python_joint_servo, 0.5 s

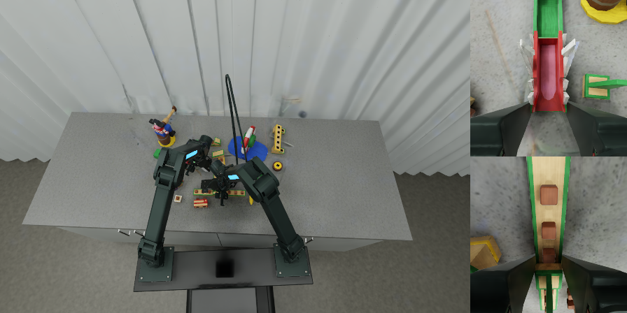R joints 38 131 71 -19 -9 -48, 298 23 15, 0 25 -97, -100 6 2, 31. L joints -20 147 101 -40 -31 91, 464 187 17, 18 47 -87, 94 -35 0, 42. Camera -93 -45 1137, 46 -1 -89, -3 -100 -1
right.servo_j([0.662, 2.281, 1.247, -0.336, -0.149, -0.832])
right.gripper.move(0.031)
left.servo_j([-0.342, 2.573, 1.764, -0.691, -0.536, 1.597])
left.gripper.move(0.042)

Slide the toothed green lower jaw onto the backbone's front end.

right.servo_j([0.652, 2.220, 1.249, -0.413, -0.157, -0.831])
right.gripper.move(0.016)
left.servo_j([-0.342, 2.571, 1.759, -0.685, -0.536, 1.597])
left.gripper.move(0.026)
